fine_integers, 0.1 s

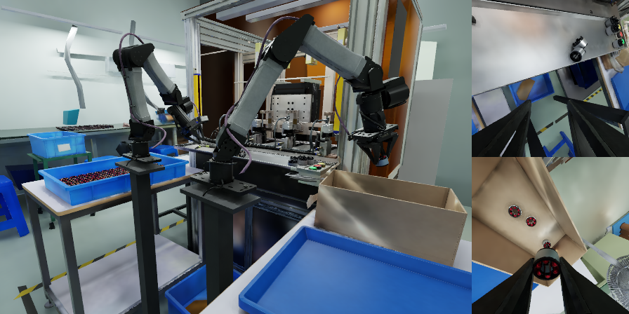R 375 -517 218, 25 -19 -95, 82 -48 31, 34. L 278 206 210, 40 -51 -76, -28 -86 43, 49. Camera -444 -705 376, 71 67 -21, 69 -73 0
37475,-51701,21847,24718,13996,1805,3352,27821,20617,20955,25395,-2282,6453,4864

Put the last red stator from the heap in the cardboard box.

36918,-54011,17772,25582,15128,881,0,29905,17257,21129,23818,-5118,8017,4884
